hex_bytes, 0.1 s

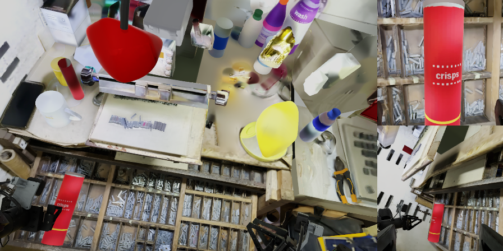R 246 617 77, -66 19 72, 52 82 25, 73. L -326 807 142, 19 88 44, 98 -12 -17, 98. Camera 732, 12 87 48, 99 -13 0

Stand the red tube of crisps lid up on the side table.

80080080080080080040179E8068557EC7E180301A
